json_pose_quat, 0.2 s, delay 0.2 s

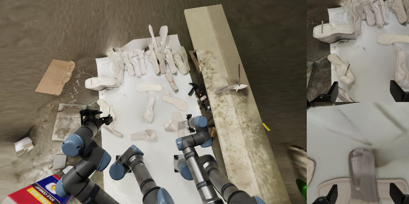R 334 -300 89, 0 1 -100, -99 -14 0, 87. L 370 302 427, 47 0 -88, 0 -100 0, 88. Camera 286 -2 1215, 21 0 -98, 0 -100 0
{"right": {"position": [0.334, -0.300, 0.089], "rotation": [0.002, -0.754, 0.657, 0.002], "gripper": 0.087}, "left": {"position": [0.370, 0.302, 0.427], "rotation": [0.001, 0.970, 0.002, 0.245], "gripper": 0.088}}

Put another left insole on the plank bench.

{"right": {"position": [0.333, -0.303, 0.037], "rotation": [0.000, -0.755, 0.656, 0.003], "gripper": 0.088}}
